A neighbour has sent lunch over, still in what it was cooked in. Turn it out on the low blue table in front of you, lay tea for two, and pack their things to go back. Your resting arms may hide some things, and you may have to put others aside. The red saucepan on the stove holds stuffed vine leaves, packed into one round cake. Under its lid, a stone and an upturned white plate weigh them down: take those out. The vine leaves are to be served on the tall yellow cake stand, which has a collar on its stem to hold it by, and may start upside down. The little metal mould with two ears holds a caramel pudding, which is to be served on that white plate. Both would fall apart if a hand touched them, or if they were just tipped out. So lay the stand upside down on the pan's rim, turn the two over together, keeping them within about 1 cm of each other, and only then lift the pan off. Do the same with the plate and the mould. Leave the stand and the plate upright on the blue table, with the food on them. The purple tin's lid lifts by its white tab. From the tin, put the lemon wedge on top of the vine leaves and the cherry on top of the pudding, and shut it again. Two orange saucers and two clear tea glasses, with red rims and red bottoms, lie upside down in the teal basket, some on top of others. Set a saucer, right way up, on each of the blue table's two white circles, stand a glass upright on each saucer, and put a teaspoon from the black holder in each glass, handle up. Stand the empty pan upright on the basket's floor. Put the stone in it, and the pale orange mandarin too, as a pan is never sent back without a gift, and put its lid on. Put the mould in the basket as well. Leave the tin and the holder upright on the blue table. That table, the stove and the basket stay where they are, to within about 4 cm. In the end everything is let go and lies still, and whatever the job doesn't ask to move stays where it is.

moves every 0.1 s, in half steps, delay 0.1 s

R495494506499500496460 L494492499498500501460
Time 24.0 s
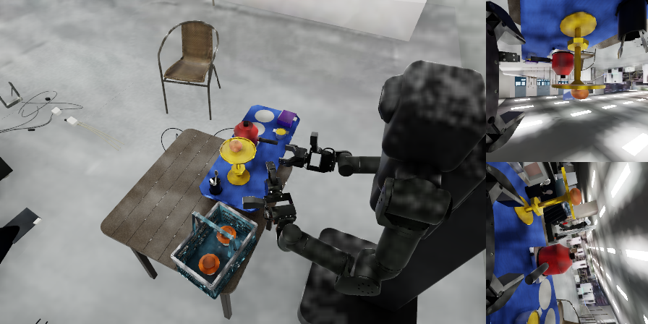C549 R538747481406504534533523591107e671722449 L524726442482503598501400503107e596724337

R490490513500500490460 L489484496498500501460
R473470531500498480460e494502568 L474462492495502504468e457488470
R461458545499498473475e480504596 L463450488494502505487e439482463
R457444543502496476488 L459442489490504507500
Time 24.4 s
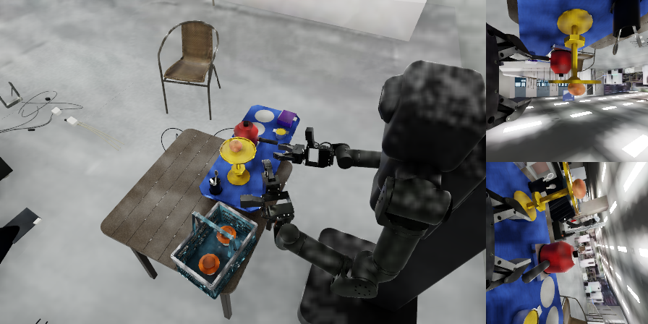C549 R534744486408519533536520591060e669722457 L519720440483506598502400506068e591722335

R461450538500496477495 L459440489490504507500
R463454541500498477500e442500572 L456434488492504509500
R476466528502500489500e465494562 L471458492496502505500
R476466528504498489500 L471458492496502505500e457482487
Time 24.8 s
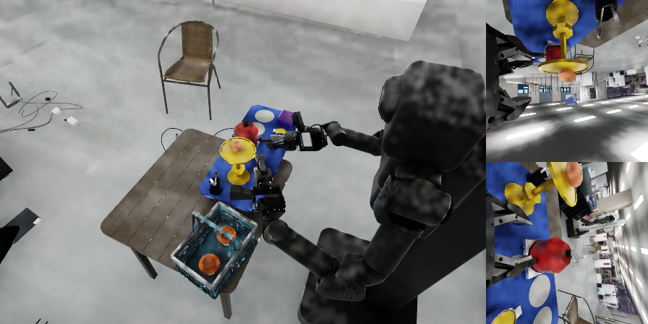C549 R528737492411533531538516591056e660723468 L513711439485510598505401511067e581719332

R472474526500498480500 L464452490494502505500e446474486
R464454542501500479500 L452438486490502507500
R475464529500500487500e443488541 L470460493494502505500
R465458537499500483500e418478548 L465460484492504506500
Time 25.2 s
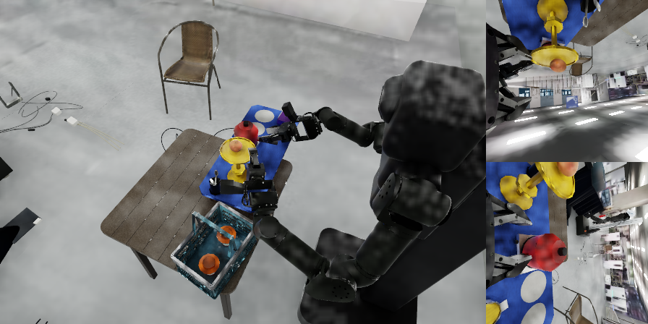C549 R524733496416545530538511592056e648721476 L506702437486514598508402515067e571715330

R458458550500498467500 L455456474488506507500
R445436560500498470500 L445458461486504511500
R448436554498498474500 L453478458486504511500
R467458533498500484500e425450537 L474494472492502506500
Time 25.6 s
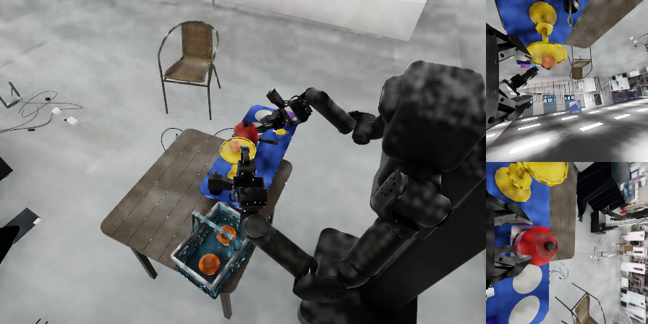C549 R517726505427563528538503593056e627715484 L498695431488522597514404523067e562708327

R477470520500502493500e462462539 L477510467492504506500
R489488521502500489500 L476524453488506507500
R491490512500498493500 L464530440483504508500
R494492505 L468530441484504509500
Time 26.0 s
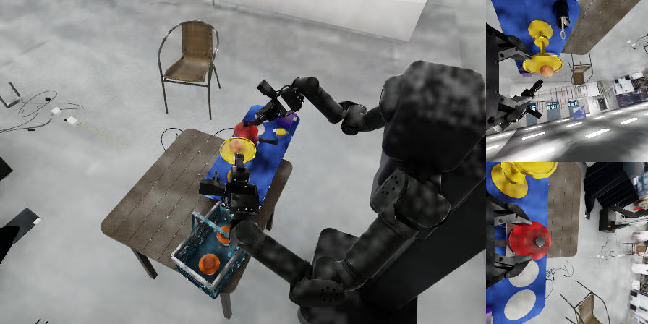C549 R513721509432568527538501593056e617707490 L493698423491528595519406530067e557702323

Re512490526 L468530441484504509500
Re517488532 L469530440484504509500
R502504509 L468528441484504509500
L468528441486504508500
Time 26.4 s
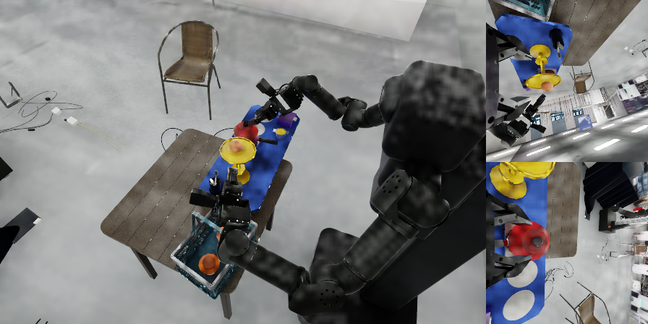C549 R513720509432569527538501593056e617705494 L487705411492538592526412539067e553696319

L468526441486504508500
Re515486529 L467526440484506509500e479454476
Re518484534 L467524440484506509500e481450472
R503502508 L467528437483504511500
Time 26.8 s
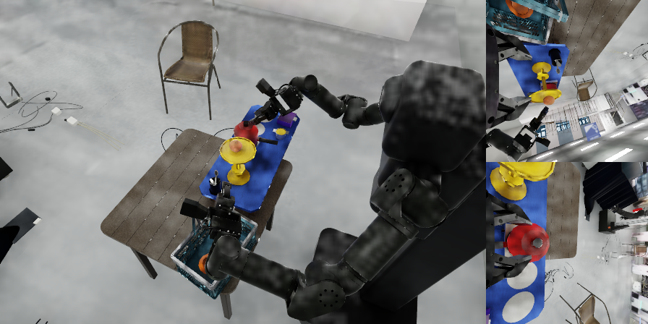C549 R512720510432569527538501593056e619704496 L480712398493548587534419548067e549688316

L469530440484504509500
L471528442486504508500
Re509492516 L471528442486506508500e487452477
Re511490517 L472530441483506508500e489450478
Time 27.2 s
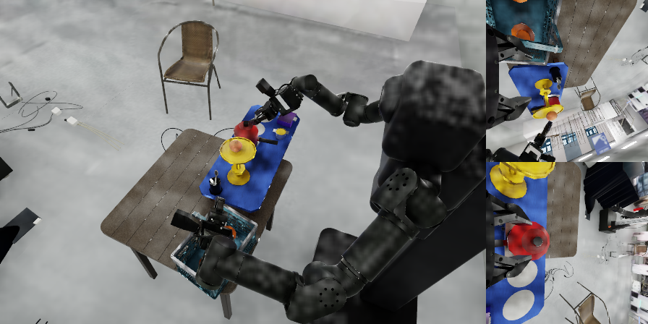C549 R512720509432569526538501593056e620703498 L475717388493555583540425553067e547682313

R502502503 L470534435480504510500
L469528440484504509500
L471530442484506509500
L471530442484506509500
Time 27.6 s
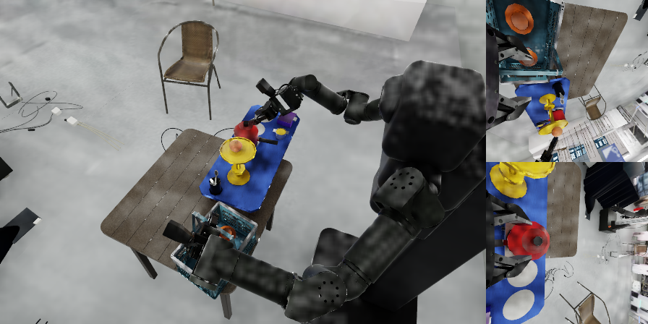C549 R512721509432569527538501593056e621701500 L469725374492565576548436560067e545675310

L471530442483504508500
Re507492512 L469530440483504508500
Re507492512 L471530442486504508500
L471530442486504508500
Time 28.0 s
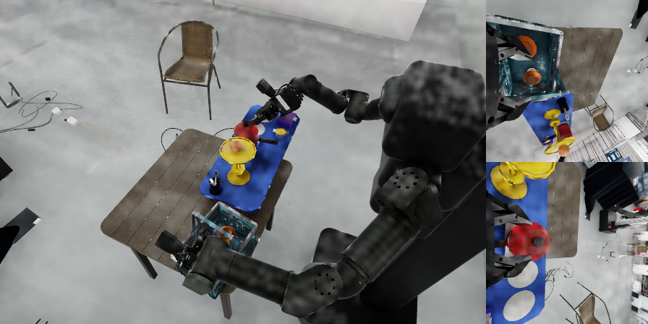C549 R513721509432569527538501593056e621701501 L463731362490572569553445564067e543672311

L473532445484506509500
L475532451484506509500
L486538468482506509500
L493542480480506510500
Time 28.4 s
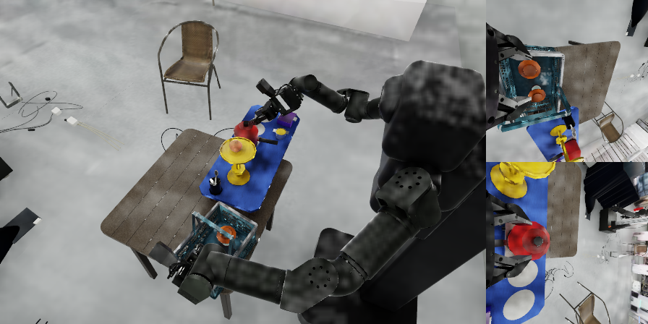C549 R513721509432569527538501593056e621701502 L458737352488578562559455568067e542671312

L505548504478510511500
L517556515478510511500
L522556526478510511500
L525554529478508511500
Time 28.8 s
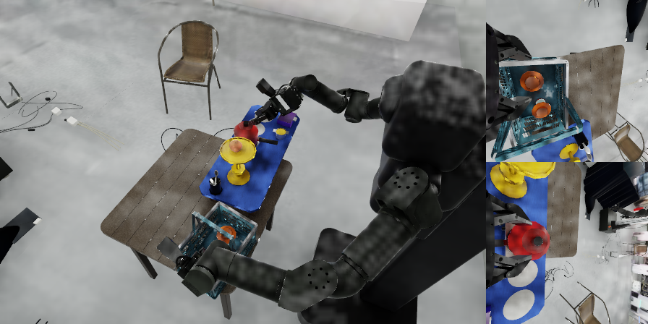C549 R513721509432569527538501593056e621701502 L459747353484585549566472570067e543674312

L525546529482508509500
L523542527483508508500
L518534524486506508500
L518528524489506506500
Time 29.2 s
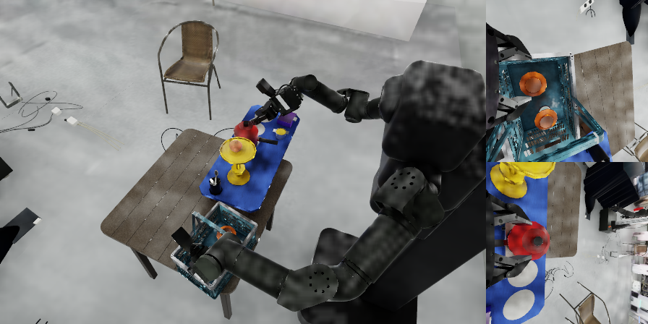C549 R513721509432569527538501593056e621701502 L462755358479590538571487570067e545678311

L513524517491504504500
L511522517492504503500
Re503494508 L511520514492504503500
Re504494509 L511518512494504502500
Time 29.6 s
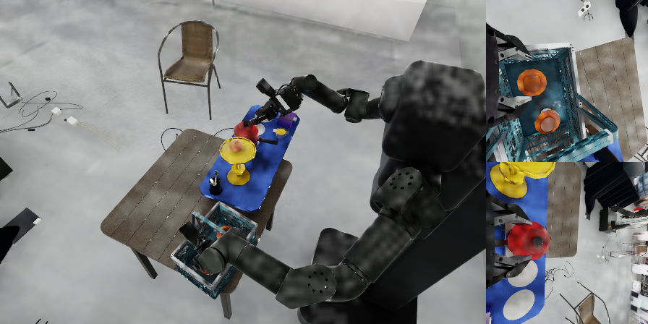C549 R513721509432569527538501593056e621700502 L464759361476591533573494568067e546680312

L509512508
L508512507496502501500
L506514508494502502500
L509514508
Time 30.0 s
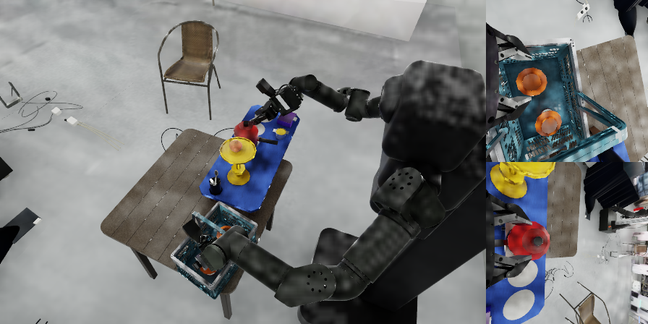C549 R513721509432569527538501593056e622700503 L465761362475592530574498568067e546681312

L509514508497502502500
L509514508495502504500
L507510510
L504504505
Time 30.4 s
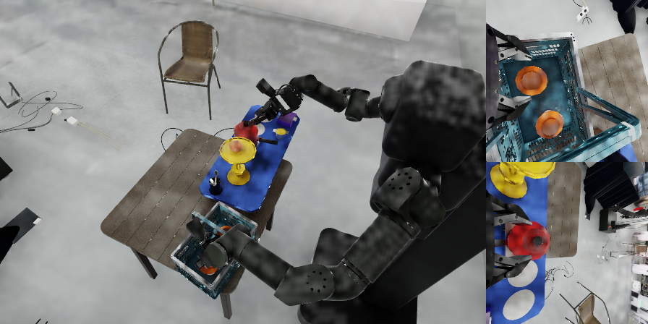C549 R513721509432569527538501593056e622700503 L466764364474592528575501567067e547682313

hold
hold
R497502502 L501506502
R491506504 L501512504
R483514508 L500526507
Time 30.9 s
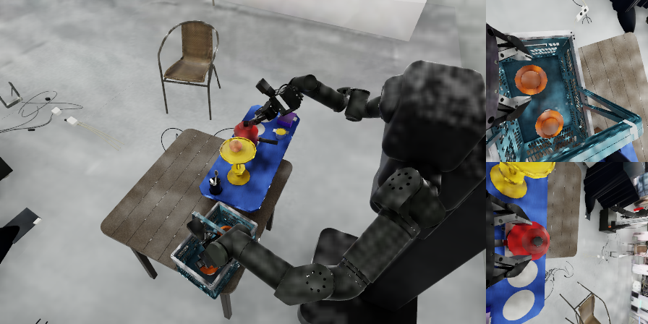C549 R512721510432569527538501593056e621700503 L466764364474592528575501567067e547683313

R477520510 L500538507
R478522507 L502540506499502498500
R478520504 L502534506
R482516503 L502528506
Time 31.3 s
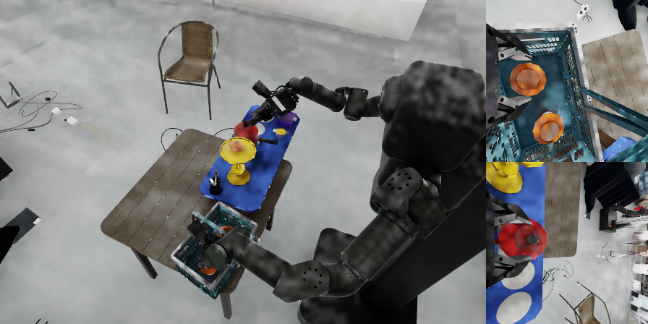C549 R508725512433569527538501593056e620699503 L466771365474592528575501566067e546685316

R484514502 L502524506
R484512502 L502524503
R486512501 L502522503
R487510503 L502522503
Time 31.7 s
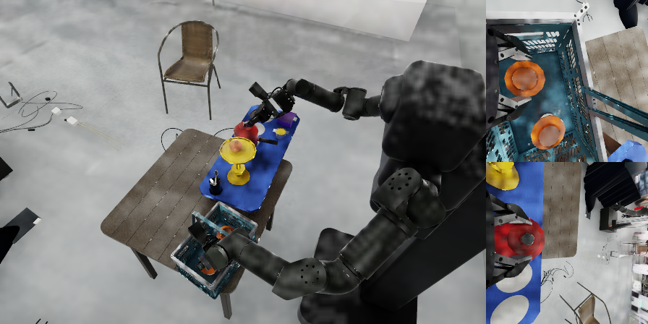C549 R505728513433569527538501593056e618698503 L465775366474592528575501566067e546687319

R487510500 L501520504
R490508497 L502516503
R490508497 L502510503
R490510500 L501508502
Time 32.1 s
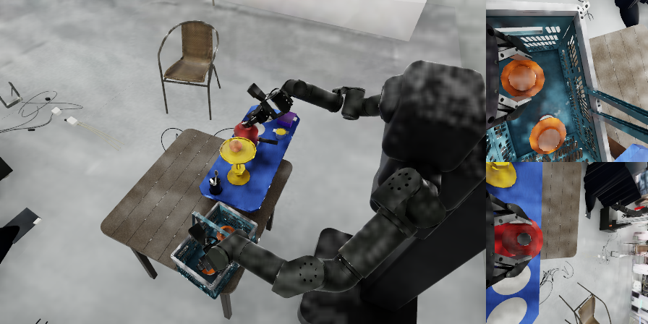C549 R503730514433569527538501593056e617697502 L465778366474592528575501566067e546688320

R492506499 L503508500
R493504498 L503506500499500498460
R493502498 L503504500500502500460
R495502496501500502460 L501502502500502500460
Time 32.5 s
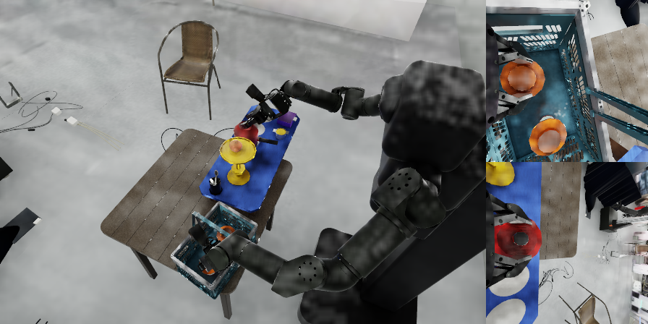C549 R502731515433569527538501593056e616697502 L465779366474593528575501566051e546688321

R498500497501500502460 L500500500500500500460
R501502494500500500460 L502500499500500500460
R501504494499500498474 L500500500500500500460
R499504496499500498477
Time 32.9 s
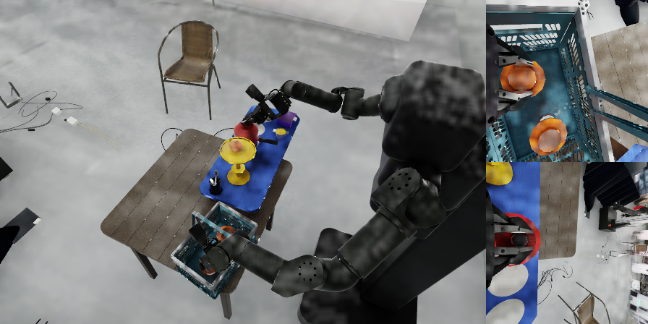C549 R502730515432568528538500592025e616697502 L466779366474593528575501566047e546688321

R499504496500500500477
R501504494500500500477
R502504496
R500504497
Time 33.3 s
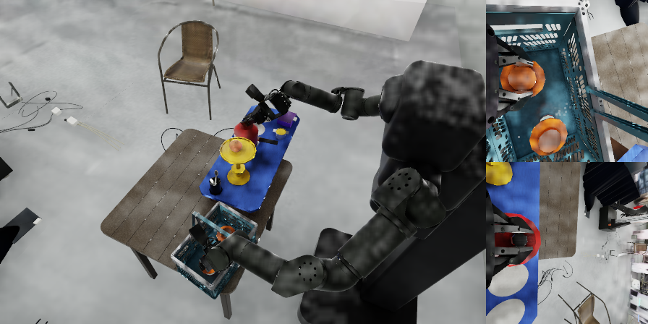C549 R502730515432568528539500592025e616697502 L466779366474593528575501566047e546688321

R499504496
R499504496
R500504497
R500504497
R500504497
R500504497
R500504497
R500504497
R500498497 L501496502
R502490496 L500492500
R502474493 L500474497
R504458492 L501460494
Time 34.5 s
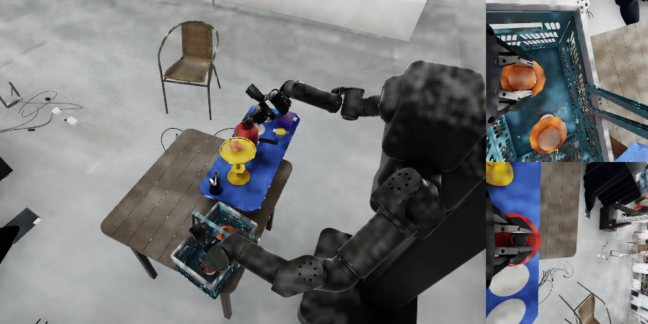C549 R502730514433569528539500592025e616697502 L466778366475593528576501565047e546688320

R507436480500498503490 L498438491
R515424471 L502426489
R518436464498496504490 L499420486507500502490
R520456464498494504490 L501420484514502502490
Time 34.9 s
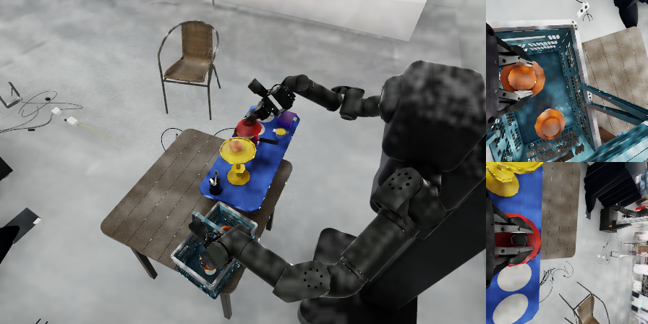C549 R505720509433569527537500593025e615697502 L467767365475592529576500565047e547683314

R521472469501494502490 L503428480514504502490
R521482469501494502490 L504432479514504502490
R523488467500494503490 L508430481514504502490
R527494467498494501490e523506507 L506426478515502503490
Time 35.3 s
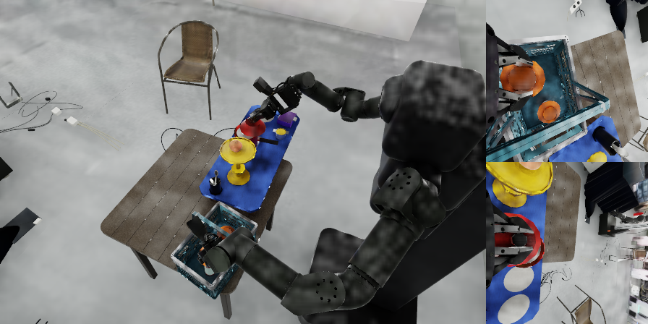C549 R511715502431569523533501594025e617699501 L469750363476588540578493562047e550676304

R517496479e517500512 L502450483510502503490
R516506485503496500490 L504450482508502501490
R520514477 L509438486513504500490
R527518472501494502490 L504424479517504502490
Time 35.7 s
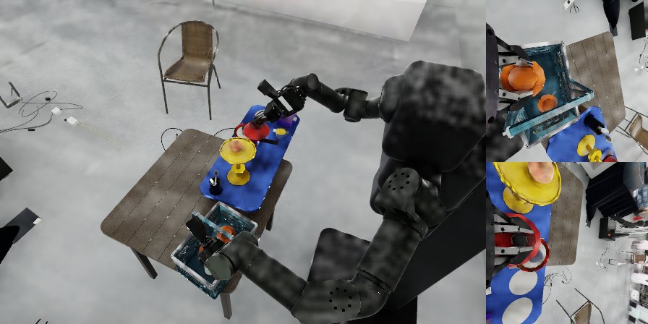C549 R514716497430569521530501595025e621700502 L470739360476584549579488560047e553671298

R519512483 L502450483510502503490
R520520480500496500490 L508452491511502502490
R524530472500496500490 L518440501518504501490
R522528476 L512448496514504502490
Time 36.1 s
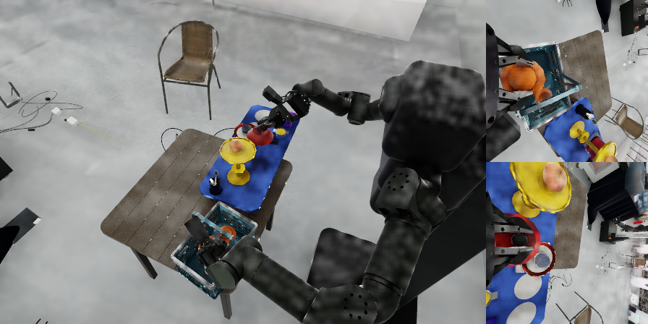C549 R518720492430568519527501596025e625703501 L472729360477579557581483557047e556666293

R522532476503496500490 L521468511514504502490
R525540471501494502490 L535474533521506501490
R529554463500494500490 L544480542524506502490
R526556465500494500490 L545488546524506502490
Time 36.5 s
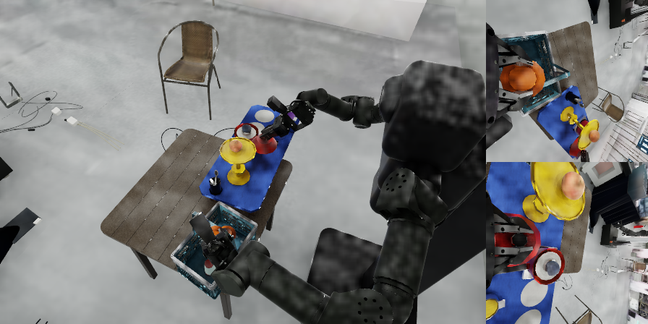C549 R523729486429568517524501597025e632708499 L478720366478568570583475550047e560661289

R522554466 L548492549523508500490
R521552471502496499490 L548494549523506500490
R517546477 L550494550523506500490
R512538483500496500490 L550496550523508500490
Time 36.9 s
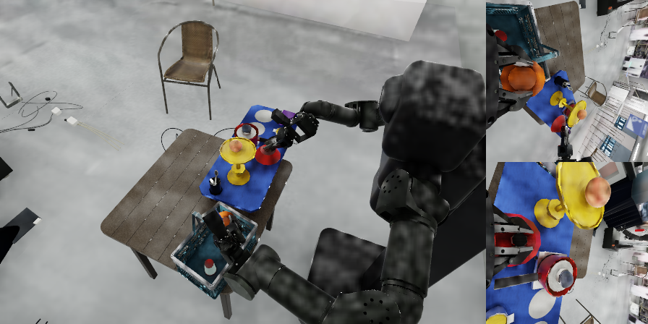C549 R526739480428568515521500598025e638710497 L485717376480555581586469542047e563659286

R507532490 L549496551524508499490
R506528495 L550494552524508499490
R505524496 L551494554524508499490
R505520496 L552492556524508499490
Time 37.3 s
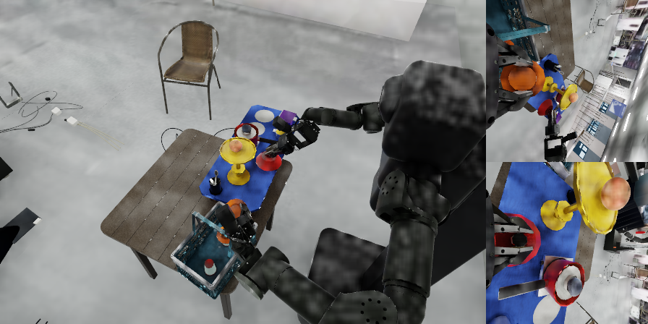C549 R528746478428568514519501598025e641712496 L495714388485537592588463530047e564660286

R502518499 L552494556524508499490
R501518502 L551492557524508499490
R501516502 L551492557526508501490
R501516502 L551490557526508501490
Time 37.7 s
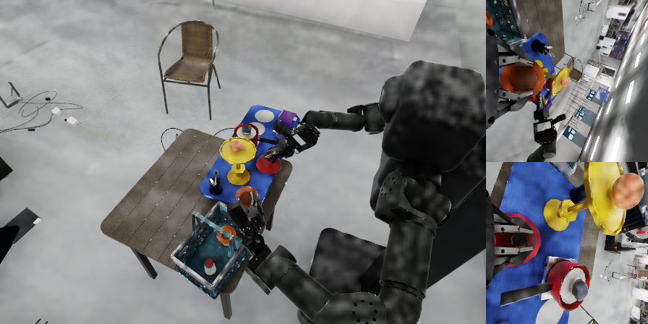C549 R528750477428568514519501598025e642712495 L504712397489522597590460520047e565665287

R501514502 L552492556526508498490
R500510503 L551490557527508499490
R500504503 L550492555526506501490e511568522
L548492556524506499490e514570525
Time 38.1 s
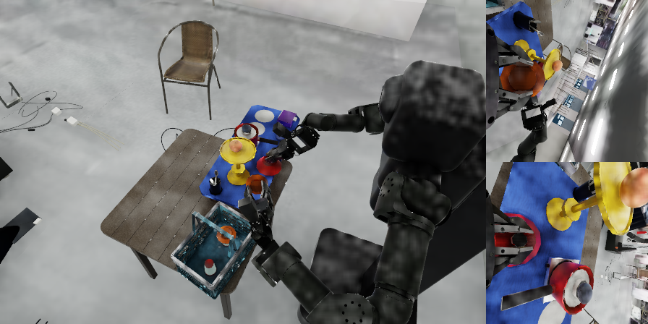C549 R528752477428568514519501598025e643712495 L513709409494504600591459508047e565675290

L540490550524506499490
L533494543520506500490
L525500536517504499490
L523498533514504499490
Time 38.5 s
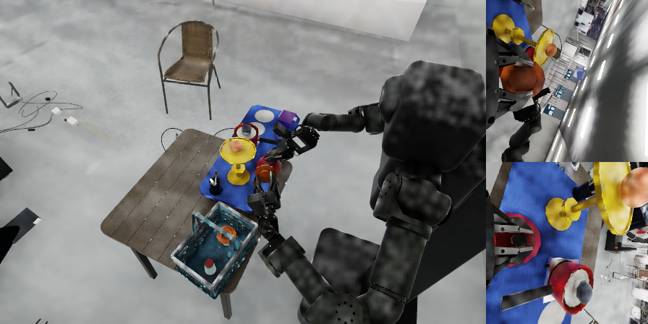C549 R528752477428568514519501598025e643712495 L520708418498489599591459497047e567687295

L519500525512504499490
L516500521510502500490
L512500519508502501490
L512500519508502501490
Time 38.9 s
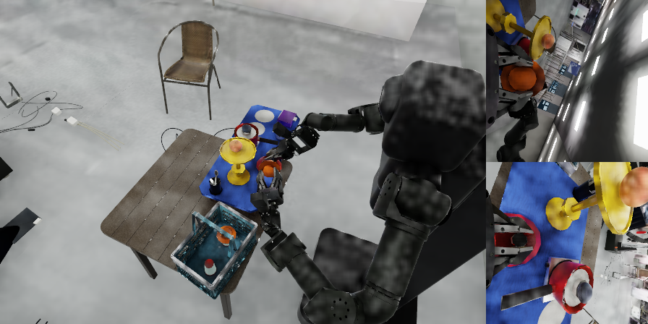C549 R528752478428568514519501598025e643712495 L524707424500480598591459492047e568694300

L509500516507502500490
L508498514507502500490
L507498510
L507500510506500501490
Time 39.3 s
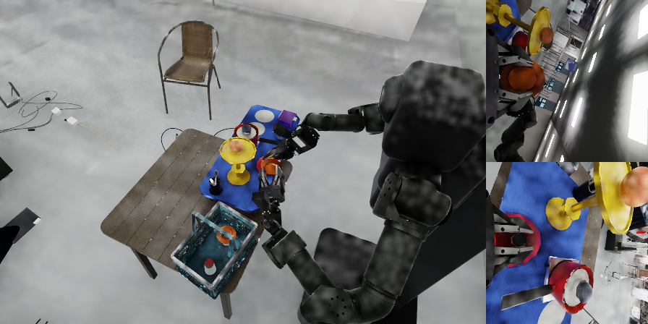C549 R528752478428568514519501598025e643712495 L526707426501476597591460489047e568697303

L507500512
L508502511504502499490
L504500505
hold
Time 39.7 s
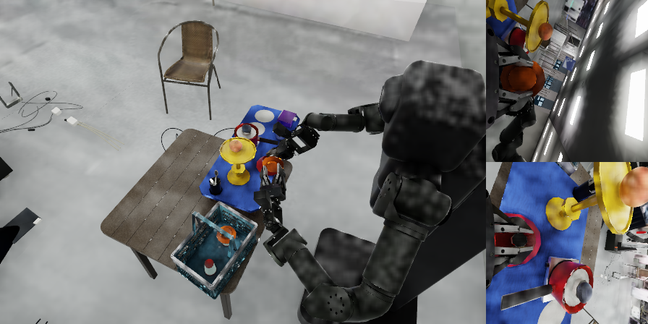C549 R528752478428568514519501598025e643712495 L527707428502474596591460487047e569699305

hold
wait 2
R500500500500500500524
R500500500500500500524
R500500500500500500521
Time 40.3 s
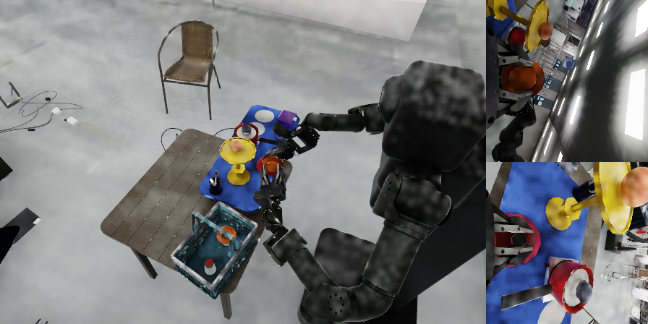C549 R528752478428568514519501598034e643712495 L527707428502473596591460487047e569699305

R500500500500500500506
hold
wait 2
R504494499
R509488498
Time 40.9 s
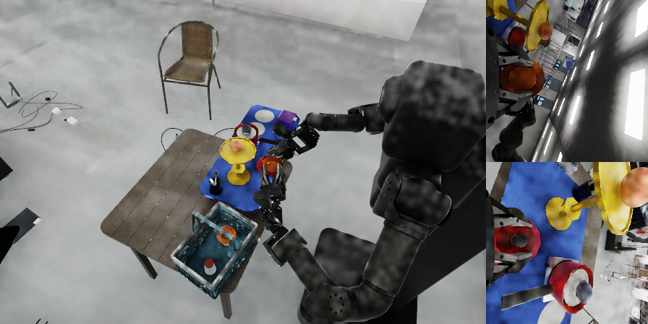C549 R529752478428568514519500598047e644712495 L527707428502473596591460487047e569699305

R522476496
R531464494
R533456490
R533454487
